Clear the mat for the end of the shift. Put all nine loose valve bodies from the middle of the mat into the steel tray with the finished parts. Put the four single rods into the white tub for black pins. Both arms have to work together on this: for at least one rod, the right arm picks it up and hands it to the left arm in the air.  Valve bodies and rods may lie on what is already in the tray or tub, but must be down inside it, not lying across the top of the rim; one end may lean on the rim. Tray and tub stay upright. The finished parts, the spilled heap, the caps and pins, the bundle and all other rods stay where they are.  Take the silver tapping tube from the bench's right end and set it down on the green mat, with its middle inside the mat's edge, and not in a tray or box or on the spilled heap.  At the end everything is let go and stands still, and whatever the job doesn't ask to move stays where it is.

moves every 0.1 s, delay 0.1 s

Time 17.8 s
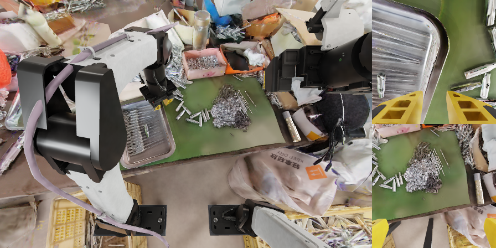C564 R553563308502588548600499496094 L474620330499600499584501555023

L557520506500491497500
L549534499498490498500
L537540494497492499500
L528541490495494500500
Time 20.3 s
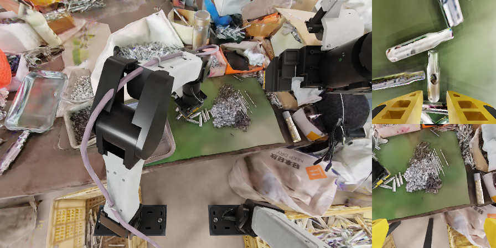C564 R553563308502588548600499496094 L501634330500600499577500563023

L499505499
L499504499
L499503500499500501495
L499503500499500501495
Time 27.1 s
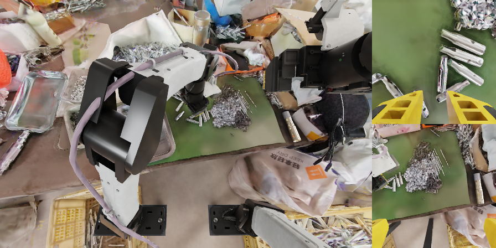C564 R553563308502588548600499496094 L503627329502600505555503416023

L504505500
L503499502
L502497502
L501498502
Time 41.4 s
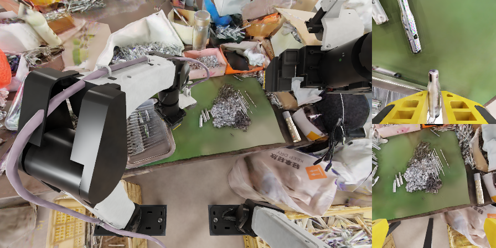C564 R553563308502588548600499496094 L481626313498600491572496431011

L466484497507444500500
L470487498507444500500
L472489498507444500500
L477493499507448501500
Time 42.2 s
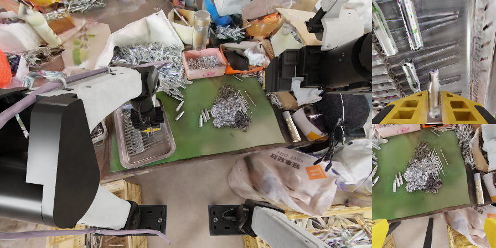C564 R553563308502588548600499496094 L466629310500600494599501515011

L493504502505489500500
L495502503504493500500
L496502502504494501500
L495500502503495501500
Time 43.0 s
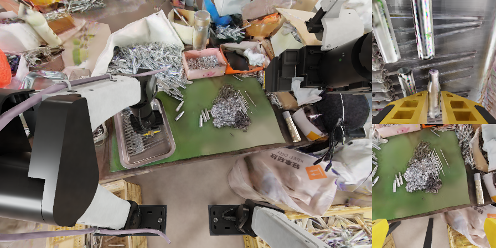C564 R553563308502588548600499496094 L465634309501600497596500527011

L495495502503496501500
L496495502502497501500
L497494503502498500500
L498494503503499500500
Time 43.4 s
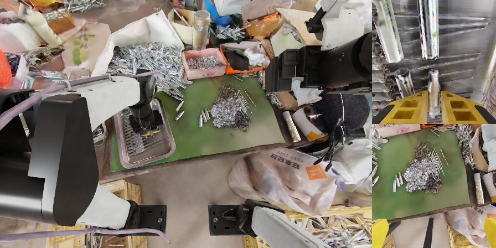C564 R553563308502588548600499496094 L464634309501600497596500529011

L499495503
L500495502
L500498501
hold
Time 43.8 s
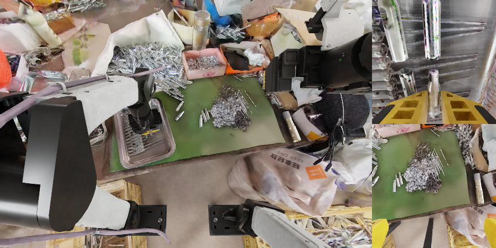C564 R553563308502588548600499496094 L464633310501600499595499530011

hold
hold
L500489500500500501514
L500478500500500501506
L507468504501503500500
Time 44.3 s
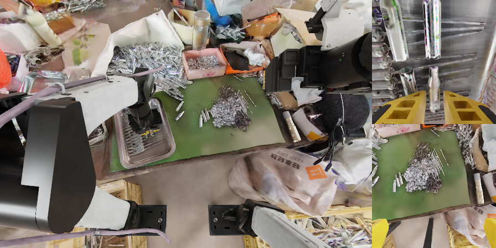C564 R553563308502588548600499496094 L464632309501600498595500530019

L515462513504507499500
L532470518505511499506
L546480518505515499506
L563490519503516499500
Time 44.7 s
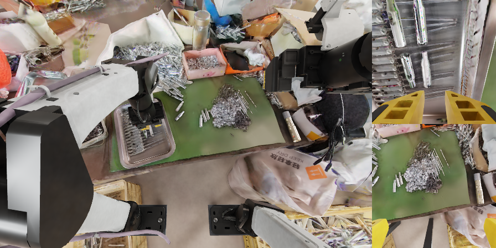C564 R553563308502588548600499496094 L466624310501600500596499526020

L572497520501515499500
L575503519500514500500
L572505517499513500500
L561511512500512500500
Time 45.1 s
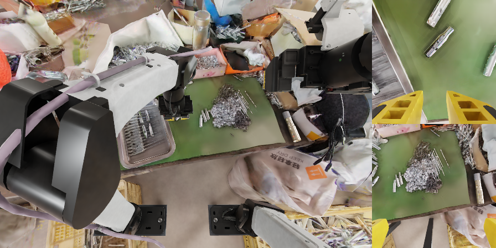C564 R553563308502588548600499496094 L492620318503600505600497504023

L553518509500510500500
L539525502499506501500
L531527502499503501500
L519520501
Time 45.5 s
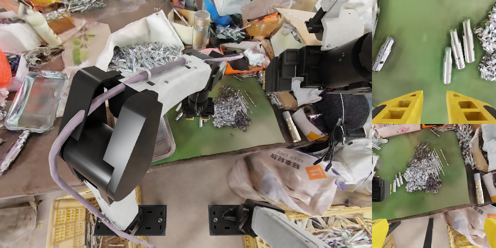C564 R553563308502588548600499496094 L507625319504600505600497494023

L511513501
L507507503
L507506503
L507505503
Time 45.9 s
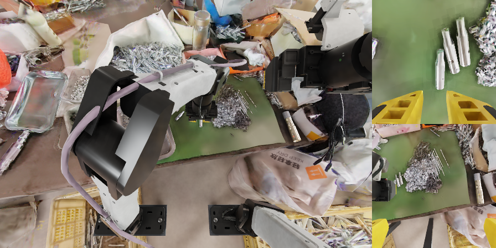C564 R553563308502588548600499496094 L509628319503600504600497494023

L507505503
L506505502
L504503500
L502501500
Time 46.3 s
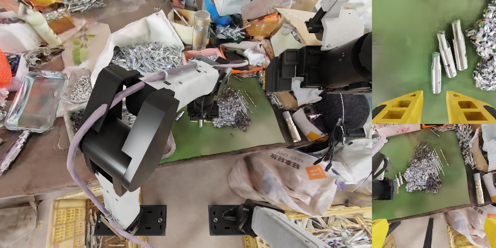C564 R553563308502588548600499496094 L510629319503600504600498493023

hold
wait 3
L501505498499501501500
L502509496498501501500
L501514495497501502500
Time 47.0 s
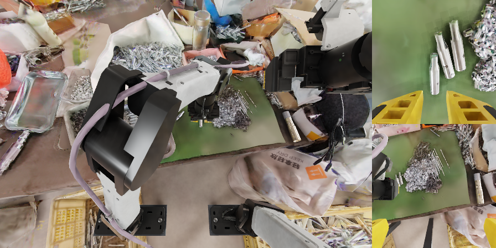C564 R553563308502588548600499496094 L511630319502600503600498493023

L499516495496500502500
L498516495496500503500
L497515495496500503500
L498511496497500502500
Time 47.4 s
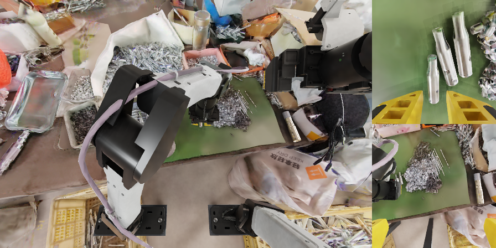C564 R553563308502588548600499496094 L511634318499600499600500492023

L498507497
L499503498
L499503498
L499503498499500500495
L499502498499500500495
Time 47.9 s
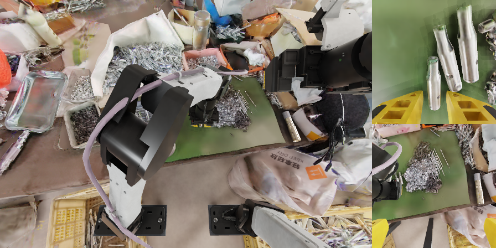C564 R553563308502588548600499496094 L511636317498600498600501492022

L498502498499500500494
L499502498499500500494
L498502498499500500494
L498502498499500500495
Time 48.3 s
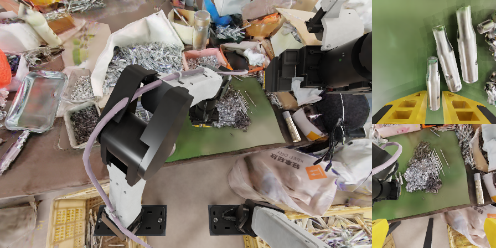C564 R553563308502588548600499496094 L511636317499600498600501492013

L498502498499500501495
L498502498499500501495
L498502498499500500495
L498502498499500500507
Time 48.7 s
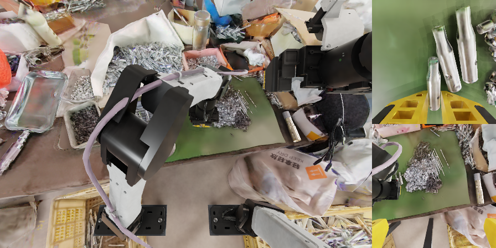C564 R553563308502588548600499496094 L511636318499600498600501492011

L498502498
L499502498
L499502498
L499502498
L499502498
L499502498
L499492498
L499482498
L497468499500498500500
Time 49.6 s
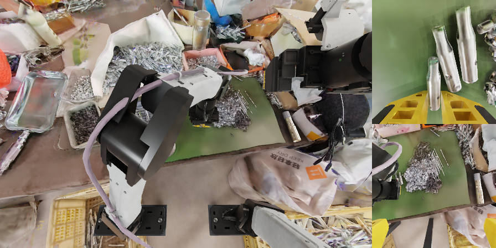C564 R553563308502588548600499496094 L511636317498600497600502492011

L496455503502497499500
L490452508506493496500
L481452510509488494500
L460460506509484495500
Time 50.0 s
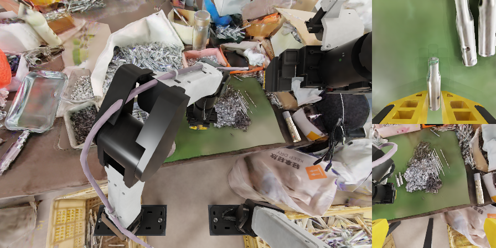C564 R553563308502588548600499496094 L507631314495600492600505495011

L443471497507483496500
L434481493506483497500
L432483493506484498500
L442486495506486498500
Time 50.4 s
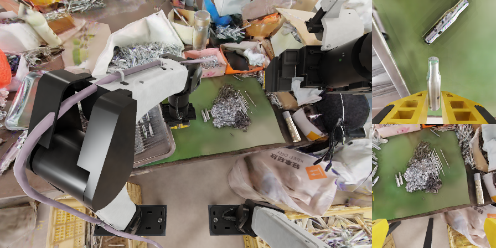C564 R553563308502588548600499496094 L490626311497600493599504512011

L452490498507488498500
L468502500506493498500
L477513501506496499500
L488515502505499499500
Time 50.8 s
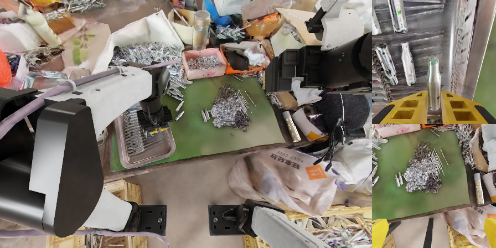C564 R553563308502588548600499496094 L471629308499600495596502530011

L494512502504500499500
L498503505504501499500
L498498505
L498496505
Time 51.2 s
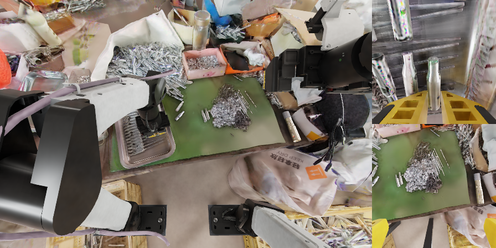C564 R553563308502588548600499496094 L469634308500600497595501530011

L498495505
L499495504
L499495505
L499495504
L499495504
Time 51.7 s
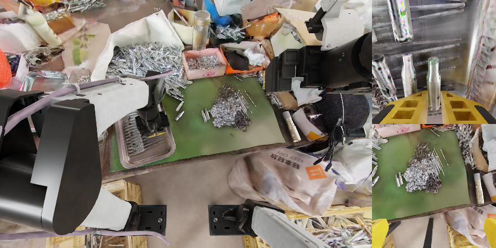C564 R553563308502588548600499496094 L469634308500600497595501530011

L500495504
L500495504
L501495504
L501495504
L501496503
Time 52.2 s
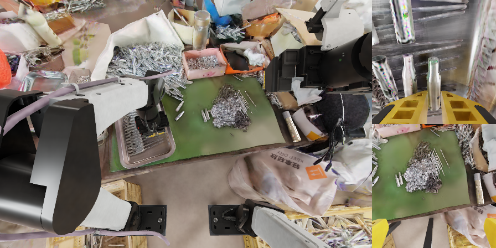C564 R553563308502588548600499496094 L469634308500600497596501530011

L501496503
L501497503
L501498502
L500499502
